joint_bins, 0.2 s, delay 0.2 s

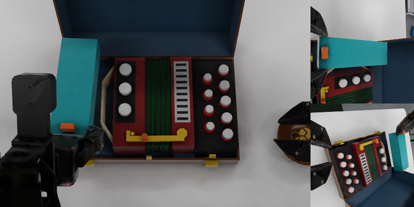R joints 3 -40 -2 -126 0 40 75, 386 -189 155, 21 70 -68, 96 -28 0, 29. L joints -74 63 -103 -139 113 2 74, 388 158 135, 57 0 -82, -1 -100 0, 64. Camera 159 0 861, 36 2 -93, 3 -100 -1

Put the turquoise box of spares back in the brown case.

128 128 128 128 128 128 128 80 131 126 127 130 125 124 129 134
